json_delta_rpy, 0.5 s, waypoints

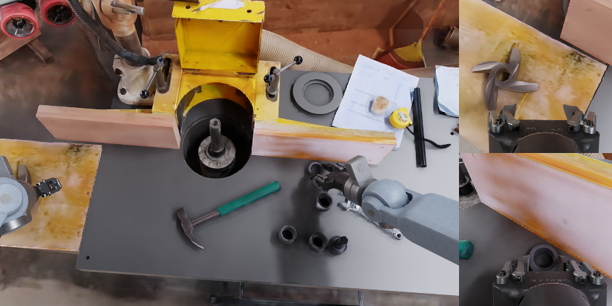R 571 -179 13, 54 36 -77, 56 -83 0, 45. L 424 556 98, 36 22 -91, 52 -85 0, 76. Camera 133 45 1064, 41 3 -91, 7 -100 0

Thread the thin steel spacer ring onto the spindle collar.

{"right": {"position": {"x": -5.8, "y": 1.0, "z": 24.3}, "grip": 0.00}, "left": {"position": {"x": -0.1, "y": -0.2, "z": -0.2}}}
